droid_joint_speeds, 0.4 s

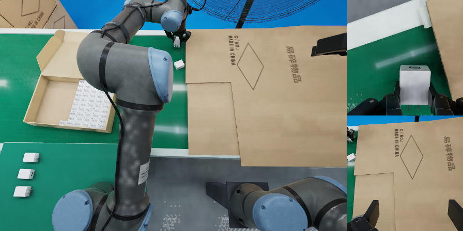R joints -73 -54 -112 -77 82 16, 370 -345 423, 48 -1 -88, -3 -100 -1, 87. L joints -100 -148 -56 -66 90 7, 775 0 -33, -1 0 -100, -32 -95 1, 34. Camera 109 4 760, 31 1 -95, 2 -100 -1

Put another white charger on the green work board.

[0.00, 0.00, 0.00, 0.00, 0.00, 0.00, 0.00, 0.09, 0.52, -0.55, 0.03, 0.00, 0.28, 0.99]
